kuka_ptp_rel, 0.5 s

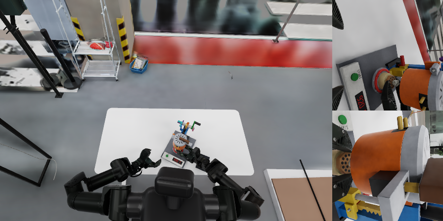R joints -7 -48 41 -106 -34 4 6, 455 -70 79, 65 68 -34, 73 -69 1, 40. L joints -21 65 -59 -127 54 18 17, 395 90 82, 61 -55 -57, -67 -74 0, 96. Camera -109 45 1399, 56 -1 -83, 2 -100 2

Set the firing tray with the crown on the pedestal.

R: PTP_REL {A1 0.01, A2 0.29, A3 0.12, A4 0.65, A5 0.32, A6 -0.44, A7 0.17}
R: GRIP(0.0)
